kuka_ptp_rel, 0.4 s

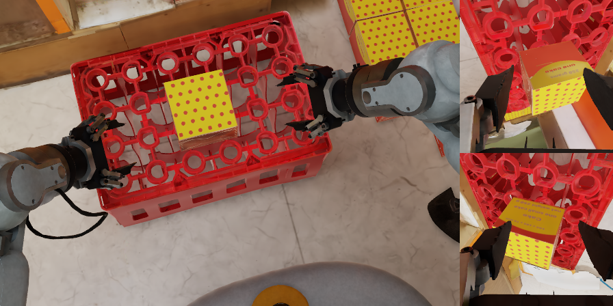R joints -50 55 7 113 149 24 70, 428 -87 332, 30 48 -83, -94 0 -34, 62. L joints 56 -50 -20 -110 -155 -15 -73, 424 177 331, 30 -47 -83, 94 0 34, 62. Camera 162 73 1227, 23 -6 -97, -24 -97 0

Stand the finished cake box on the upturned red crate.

END
